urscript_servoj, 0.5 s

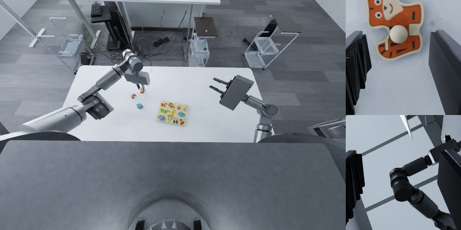R joints 88 -82 -67 -117 69 66 59, 472 -237 289, 60 79 -11, -39 17 -90, 41. L joints 38 83 -44 -62 -34 104 -40, 607 238 50, 1 0 -100, -20 -98 0, 32. Torso joints 73. Base. Head 0 68. Camera 63 0 794, 39 -2 -92, 1 -100 2
servoj([1.5413, -1.4311, -1.1640, -2.0387, 1.2111, 1.1490, 1.0227]) # right
rq_move(147) # right
servoj([0.6632, 1.4545, -0.7603, -1.0778, -0.5938, 1.8109, -0.7062]) # left
rq_move(169) # left
set_torso([0.073])
set_base([0.000, 0.000, 0.0000])
set_head([0.0001, 1.1846])

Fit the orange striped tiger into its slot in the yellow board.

rq_move(148) # right
servoj([0.6826, 1.4583, -0.7494, -1.0173, -0.5876, 1.7454, -0.6940]) # left
set_head([0.0001, 1.1829])
